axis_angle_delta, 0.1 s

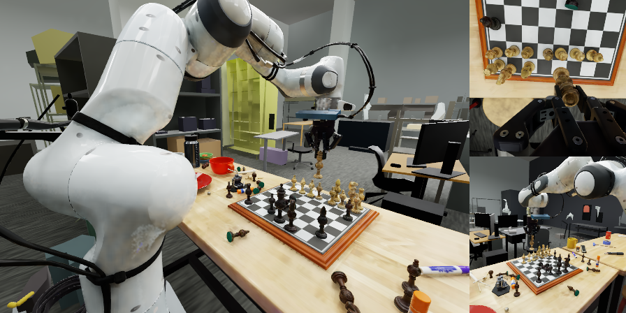R 690 15 183, 0 -1 -100, 1 100 -1, 26. Camera -39 -310 370, 64 73 -25, 75 -66 0

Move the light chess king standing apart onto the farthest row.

position: 0.9 0.4 -0.3; rotation: 0.62 0.55 0.56 0.9; gripper: 0.0
